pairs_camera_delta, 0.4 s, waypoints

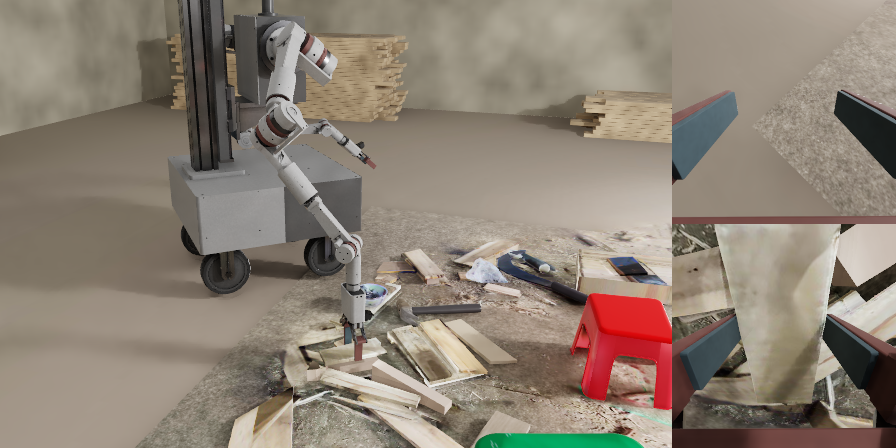R 46 348 1703, 1 94 33, 33 31 -89, 69. L 161 -272 2881, 68 52 51, 39 33 -86, 78. Base. Camera 972, 0 -94 -34

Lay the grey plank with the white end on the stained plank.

R: position x=+5 y=-16 z=+0 rotation rx=+0.1 ry=-0.1 rz=+0.3 grip=-18 | L: position x=-1 y=+0 z=-1 rotation rx=+0.0 ry=+0.0 rz=+0.1 | base forward=+0 left=+0 turn_left=+0.0
